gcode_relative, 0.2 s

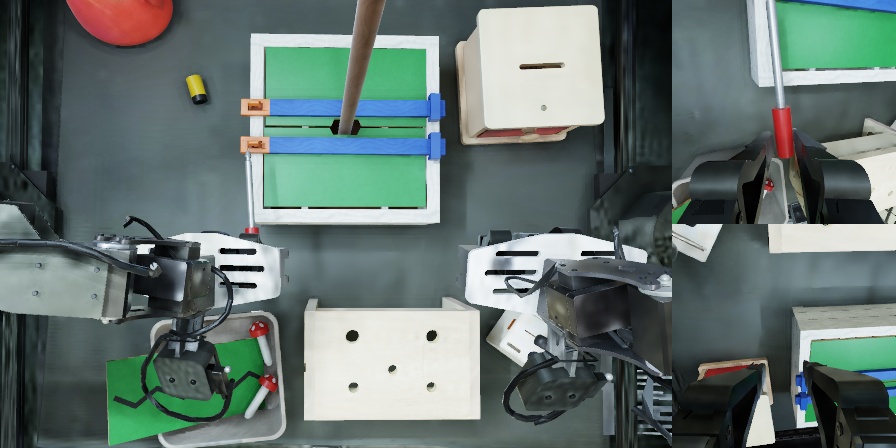R -5 -177 214, 18 9 -98, 1 100 9, 30. L -20 81 160, 0 -28 -96, 0 -96 28, 16. Camera -2 3 701, 3 -3 -100, 0 -100 3

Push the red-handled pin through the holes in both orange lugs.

T1 G91 G1 X-0.4 Y0.3 Z0.0 A0.0 B0.0 C0.0 S29.9
T2 G91 G1 X1.2 Y-1.0 Z-3.3 A0.0 B0.0 C0.2 S0.0
